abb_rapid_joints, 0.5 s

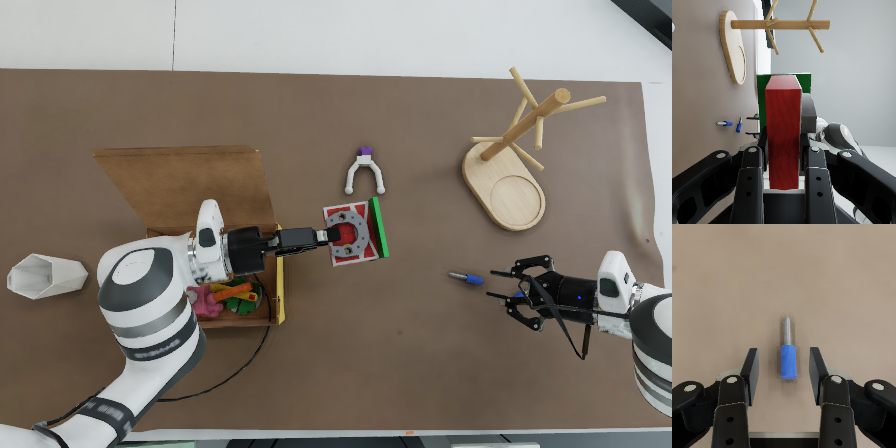R joints 27 -11 -36 -149 53 133 -122, 450 -332 71, 17 67 -72, 97 -25 0, 40. L joints -12 9 -14 -127 -110 116 50, 528 -6 190, 18 -98 -7, 2 -6 100, 28. Camera 462 0 751, 15 -2 -99, 1 -100 2
T_ROB_R: MoveAbsJ [27.4,-11.5,-35.6,-148.7,53.0,132.7,-121.8], vmax, fine, tool0;
T_ROB_R: g_MoveTo 40.2;
T_ROB_L: MoveAbsJ [-12.2,9.2,-13.7,-127.1,-110.5,115.9,50.5], vmax, fine, tool0;
T_ROB_L: g_MoveTo 28.5;

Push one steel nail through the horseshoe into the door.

T_ROB_R: MoveAbsJ [27.7,-7.8,-37.8,-147.7,57.0,130.6,-127.4], vmax, fine, tool0;
T_ROB_L: g_MoveTo 0.0;
